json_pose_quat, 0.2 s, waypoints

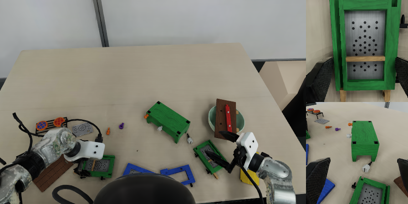R 301 -205 122, 65 73 -23, 75 -67 -1, 82. L 282 182 16, -3 -34 -94, -100 8 0, 72. Camera 19 2 671, 63 -3 -78, -2 -100 2
{"right": {"position": [0.301, -0.205, 0.122], "rotation": [0.257, -0.718, -0.318, -0.564], "gripper": 0.082}, "left": {"position": [0.282, 0.182, 0.016], "rotation": [0.129, 0.667, -0.724, 0.119], "gripper": 0.072}}

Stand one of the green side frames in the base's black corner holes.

{"right": {"position": [0.293, -0.192, 0.121], "rotation": [0.308, -0.682, -0.348, -0.565]}, "left": {"position": [0.280, 0.181, 0.036], "rotation": [0.139, 0.665, -0.723, 0.128], "gripper": 0.031}}
